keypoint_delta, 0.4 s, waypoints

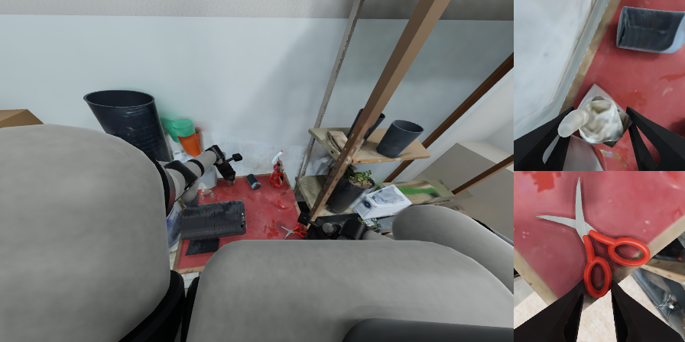R 237 677 242, -31 93 20, 53 0 85, 33. L -149 613 552, 24 96 16, 55 0 -83, 65. Base. Camera 690, 0 72 69, 100 -1 0

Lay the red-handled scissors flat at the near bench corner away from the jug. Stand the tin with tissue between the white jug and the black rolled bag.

R501500502504500506497500495 L504500501497499505506499495 B500500500
